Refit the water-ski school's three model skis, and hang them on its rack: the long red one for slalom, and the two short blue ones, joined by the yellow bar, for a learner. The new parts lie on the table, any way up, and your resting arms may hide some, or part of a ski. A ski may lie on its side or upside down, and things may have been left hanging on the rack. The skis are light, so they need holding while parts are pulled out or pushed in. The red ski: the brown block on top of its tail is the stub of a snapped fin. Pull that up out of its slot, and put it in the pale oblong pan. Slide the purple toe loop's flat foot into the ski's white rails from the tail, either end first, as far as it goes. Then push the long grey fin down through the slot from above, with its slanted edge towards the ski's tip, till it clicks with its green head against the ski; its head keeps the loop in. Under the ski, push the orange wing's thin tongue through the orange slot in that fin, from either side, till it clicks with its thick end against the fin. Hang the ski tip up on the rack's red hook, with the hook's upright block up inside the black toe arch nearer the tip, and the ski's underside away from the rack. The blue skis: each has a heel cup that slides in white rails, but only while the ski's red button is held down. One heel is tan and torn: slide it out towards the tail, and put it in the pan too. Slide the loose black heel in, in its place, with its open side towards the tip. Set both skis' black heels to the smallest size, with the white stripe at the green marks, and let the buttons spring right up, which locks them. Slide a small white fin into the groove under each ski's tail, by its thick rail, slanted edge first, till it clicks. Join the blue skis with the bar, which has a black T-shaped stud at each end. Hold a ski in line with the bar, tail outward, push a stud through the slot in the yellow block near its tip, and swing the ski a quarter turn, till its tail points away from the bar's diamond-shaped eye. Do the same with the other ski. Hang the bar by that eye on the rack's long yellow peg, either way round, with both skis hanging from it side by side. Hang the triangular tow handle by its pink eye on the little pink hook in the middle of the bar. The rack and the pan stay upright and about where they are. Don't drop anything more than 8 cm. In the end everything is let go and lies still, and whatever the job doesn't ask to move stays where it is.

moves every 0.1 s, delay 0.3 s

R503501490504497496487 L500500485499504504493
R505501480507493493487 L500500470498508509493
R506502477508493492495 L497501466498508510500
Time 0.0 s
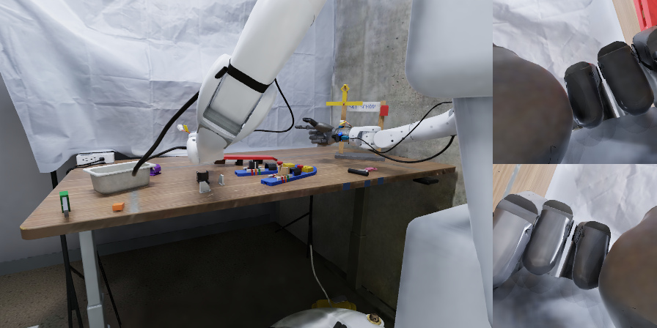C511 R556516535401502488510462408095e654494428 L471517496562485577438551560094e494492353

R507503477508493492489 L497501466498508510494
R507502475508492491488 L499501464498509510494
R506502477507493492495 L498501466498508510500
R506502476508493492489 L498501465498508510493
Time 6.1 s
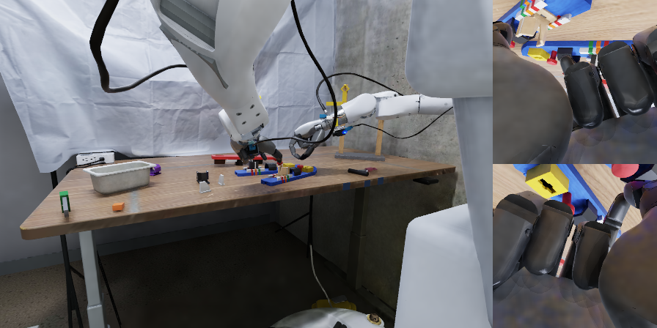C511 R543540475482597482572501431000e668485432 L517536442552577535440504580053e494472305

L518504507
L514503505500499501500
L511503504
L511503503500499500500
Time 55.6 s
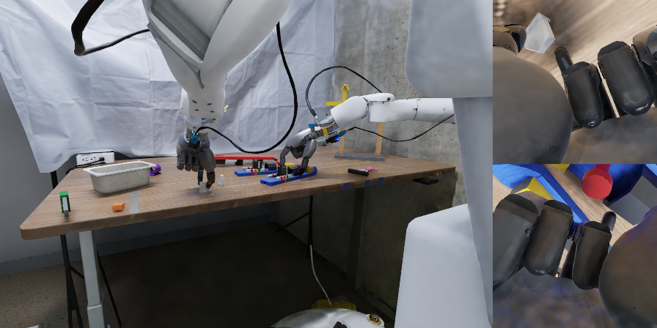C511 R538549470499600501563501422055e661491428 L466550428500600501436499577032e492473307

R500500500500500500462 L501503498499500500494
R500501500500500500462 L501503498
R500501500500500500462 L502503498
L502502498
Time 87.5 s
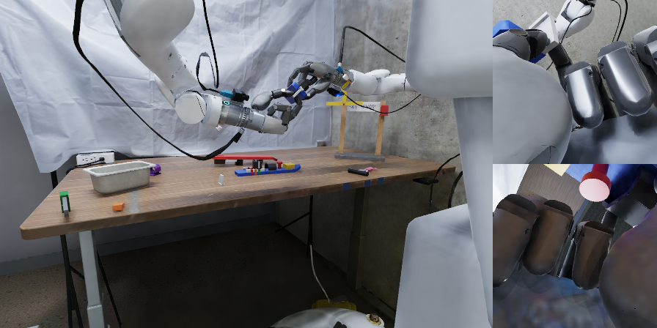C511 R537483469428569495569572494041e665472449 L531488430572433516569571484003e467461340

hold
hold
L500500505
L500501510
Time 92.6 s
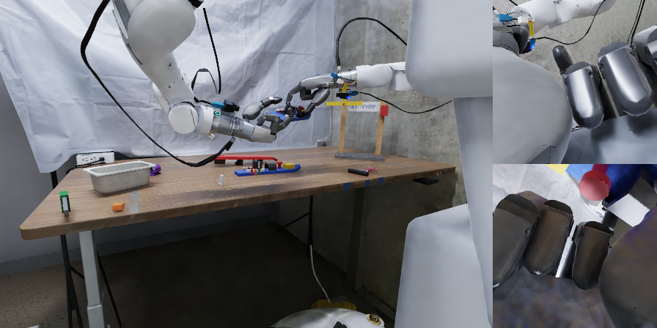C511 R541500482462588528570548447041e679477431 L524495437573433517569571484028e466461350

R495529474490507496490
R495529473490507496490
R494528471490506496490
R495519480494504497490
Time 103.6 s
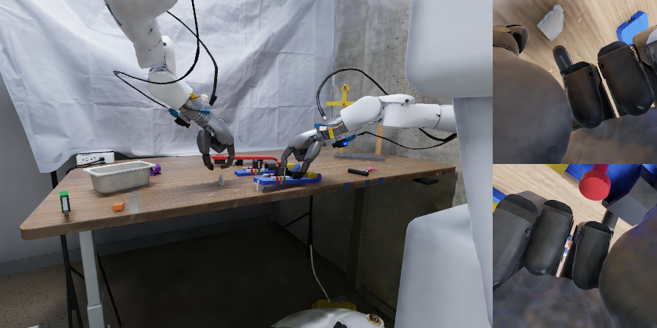C511 R534547449489599495552502415041e661499405 L475540442483596520575499566028e462450349

hold
hold
hold
hold
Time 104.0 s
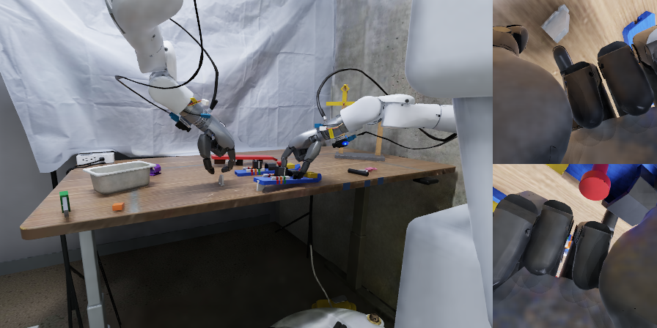C511 R534547449489599495552502415041e661499405 L475543442483597520575499566028e462452350

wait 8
R500501499500500500518
R500501499500500500518
R501501499499500500516
R499498502
R499498502
R499498502
R499498502
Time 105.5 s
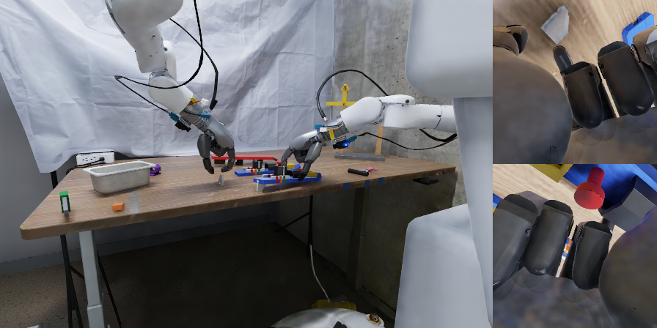C511 R535548448489599494553501415053e661499405 L475543442483597520575499566028e462452350

R500487503
R502476503
R501467504
R501463505
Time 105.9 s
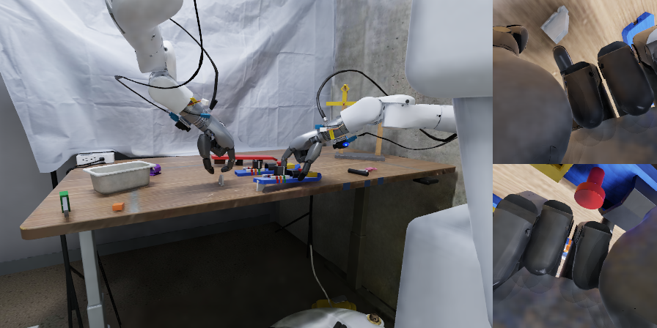C511 R535548448489599494553500415053e661498405 L475543442483597520575499566028e462452350

R500458504502500501479
R499455504502500501479
R497469504501500501491
R497485504
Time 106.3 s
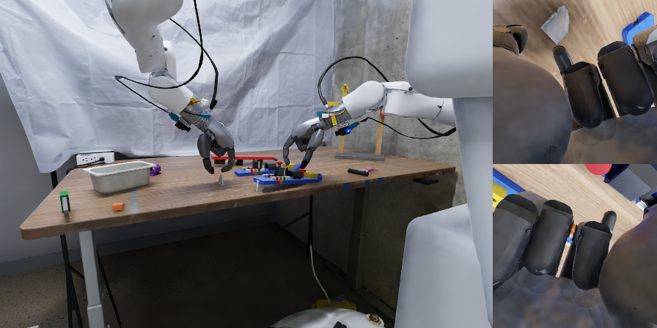C511 R536537448490599493553499415049e661498407 L475543442483597520575499566028e462452350

R499496503
R499497502
R499497502
R499497502
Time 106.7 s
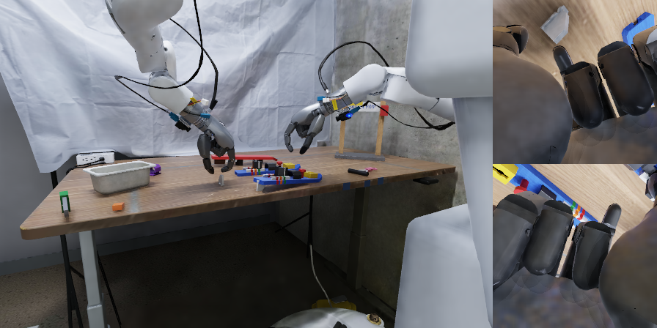C511 R536528449490599494553500415033e660498409 L475543442483597520575499566028e462452350

R499498501
hold
R502500505502501500500e502499499
R511504517506502498500e506498500
R523509533511504495500e512495500
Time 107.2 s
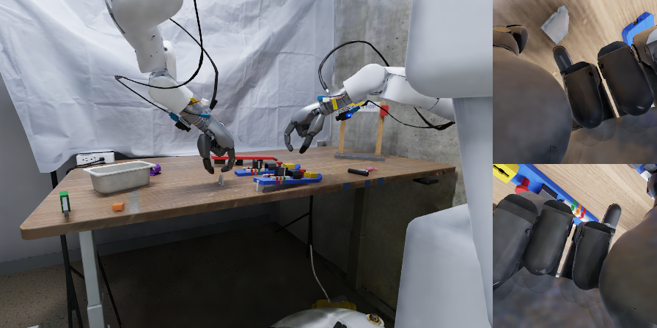C511 R536528449490599494553501415033e660498409 L475543442483597520575499566028e462452350

R537513549516505491500e517492500
R550514561521506487500e522489501
R561511570525506483500e526486501
R569505573528504480500e529483501
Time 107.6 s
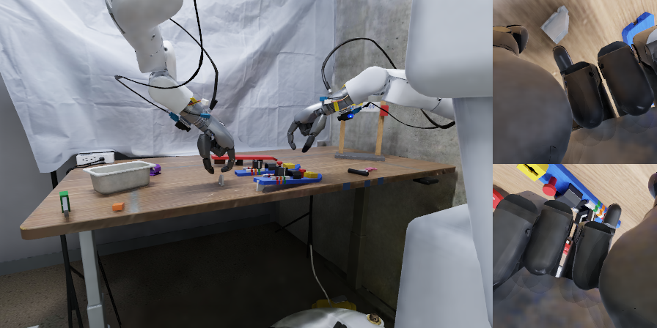C511 R541528459493600507550509414033e663497409 L475543442483597520575499566028e462452350

R576497575530502477500e531480502
R580489574532501474500e532476503
R580480570532500471500e531474504
R576472563531498468500e530472505
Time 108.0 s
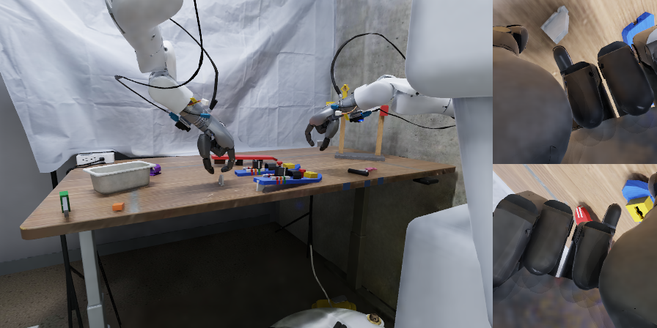C511 R565529487517589543549530418033e673491410 L475543442483597520575499566028e462452350

R570465557530496467500e528470506
R562460551529495466500e526468506
R554458544527495465500e523468507
R545457538524495466500e519469508
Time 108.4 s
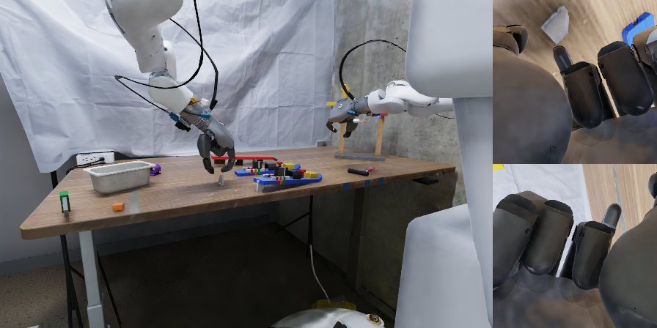C511 R594518514544547576565541437033e684482412 L475543442483597520575499566028e462452350

R536458532521495468500e516470508
R528461527518496471500e513473508
R521466522515497475500e510477507
R515472517512497480500e507481506
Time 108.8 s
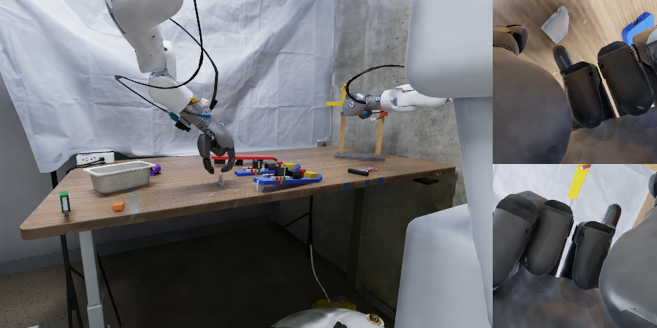C511 R613500531547493588586526456033e692470415 L475543442483597520575499566028e462452350

R511480512508498485500e505485505
R507490507505499491500e503491503
R504498503502500496500e501496501
R502502501
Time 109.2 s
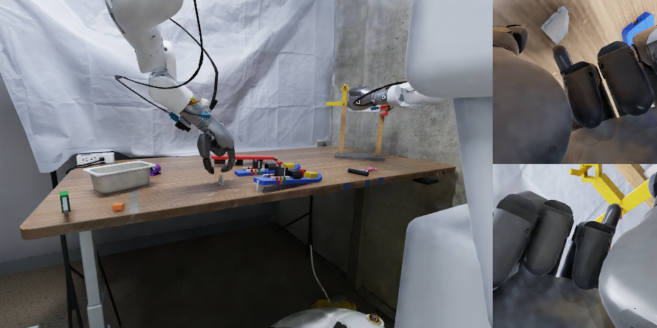C511 R620486539535462585593506464033e696462418 L475543442483597520575499566028e462452350

R501503500
R501503500
R501503500
R501502500
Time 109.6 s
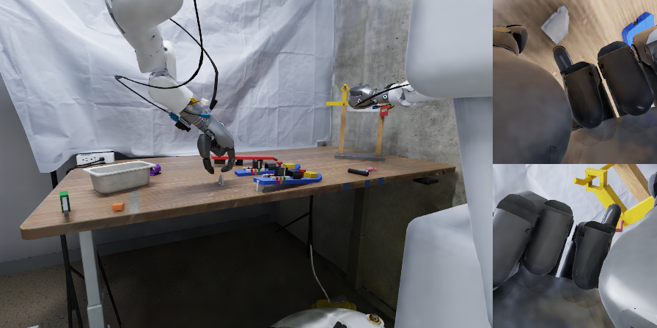C511 R621484541533457584593502465033e696460418 L475543442483597520575499566028e462452350

R501502500
hold
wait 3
R492496512
R484491523498500500500
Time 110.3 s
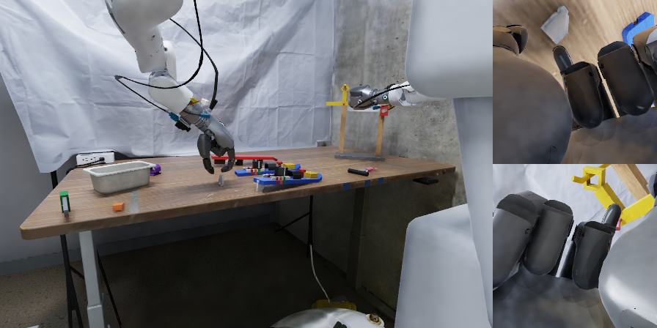C511 R621484541533457584593501464033e696460419 L475543442483597520575499566028e462452350

R486488520
R484484521e487513513
R482489524500500501500e483517516
R486489519
R487492518500500502500
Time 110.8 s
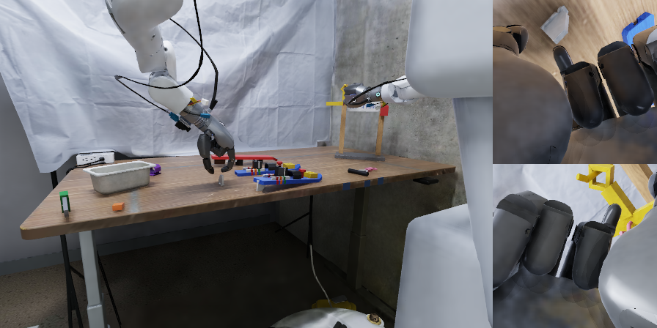C511 R617483547533459585593500464033e693462424 L475543442483597520575499566028e462452350

R487502518
R488503516
R494503513
R499506510
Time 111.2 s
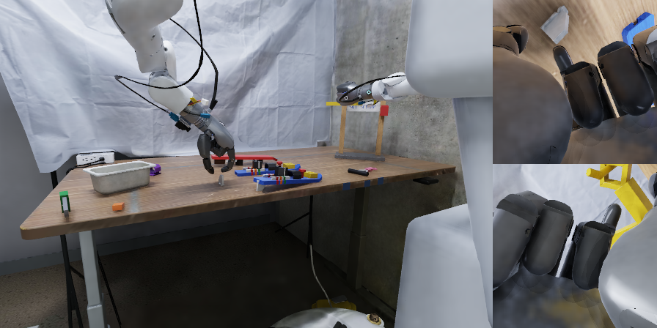C511 R612481555533460586593501464033e688466429 L475543442483597520575499566028e462452350

R502507508
R501505505
R501500505
R501497506
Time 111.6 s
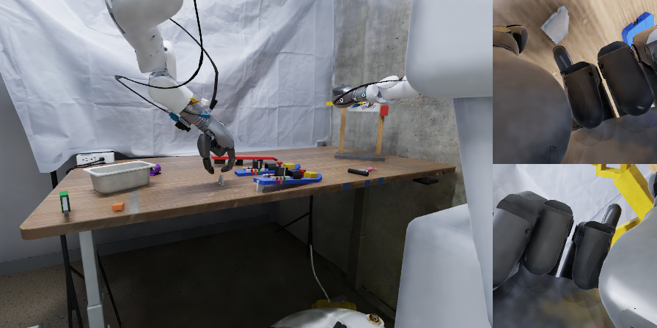C511 R610484559533460586593501464033e684469432 L475543442483597520575499566028e462452350

R502495507
R502495507
R501496506
R500496503
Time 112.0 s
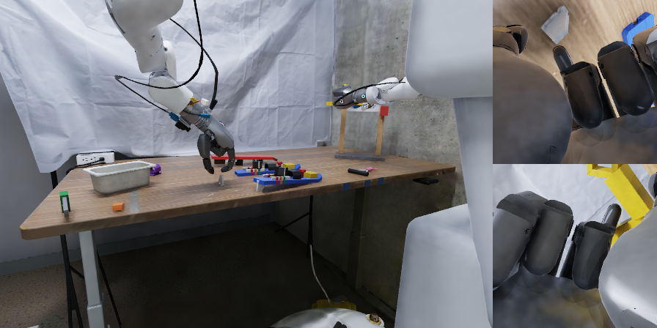C511 R611484561533460586593501464033e684470433 L475543442483597520575499566028e462452350

R499498501
R499499500500499500467
R499499500500499500466
R500499500500500500486
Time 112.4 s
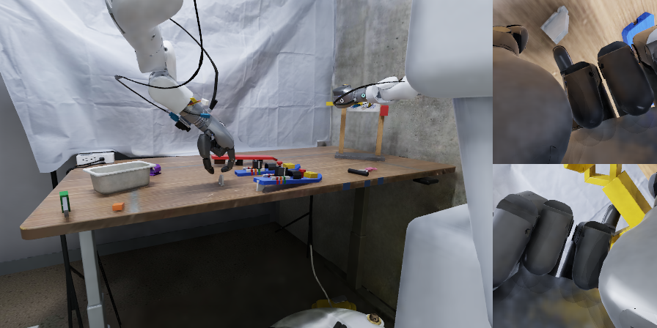C511 R612483563533460585593501464033e683470433 L475543442483597520575499566028e462452350

R500499500500500501486
R500499500500500501486
hold
hold
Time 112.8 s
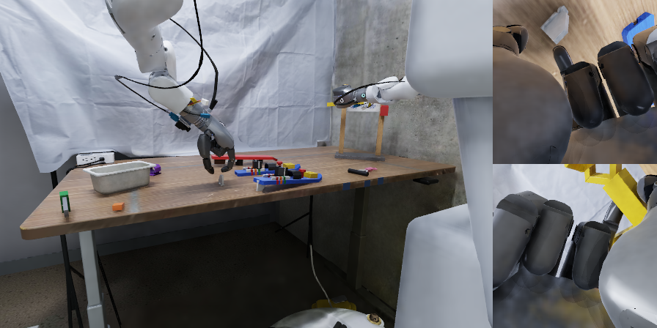C511 R612484563533460586593501464017e683469433 L475543442483597520575499566028e462452350

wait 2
R498497493
R496494486
R493494480
R492495478
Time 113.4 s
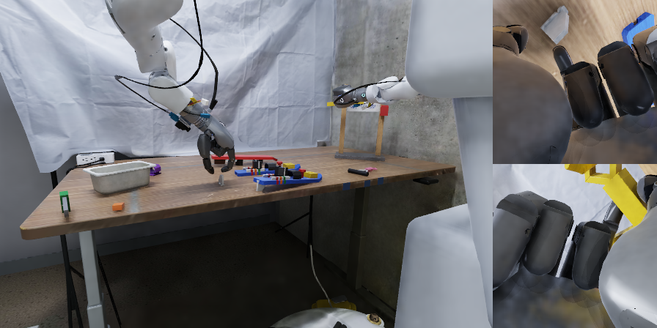C511 R612483563533461586593501464017e684469433 L475543442483597520575499566028e462452350

R489496472
R486495467
R489498476
R488507478494499501490
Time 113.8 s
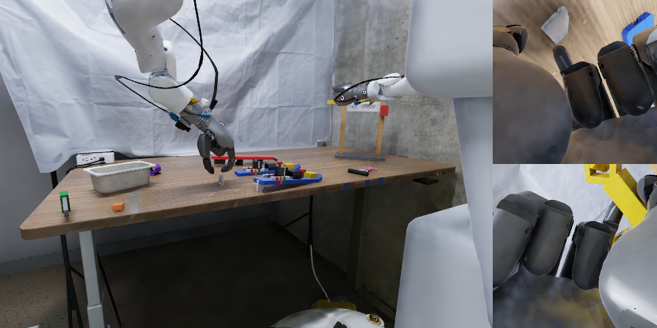C511 R609481555534461585593502464017e686468431 L475543442483597520575499566028e462452350

R487516476489500503490
R486512478491499503490
R487514480489499504490
R487519479486499505490
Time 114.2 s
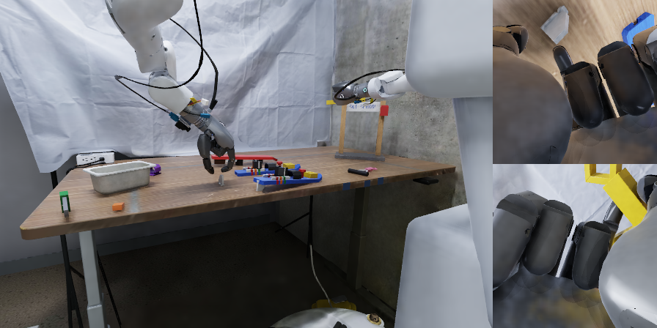C511 R605483546534466588593501464017e688468428 L475543442483597520575499566028e462452350

R489513484490499504490
R489513484490500503490
R487519481486500504490
R487512485490499504490
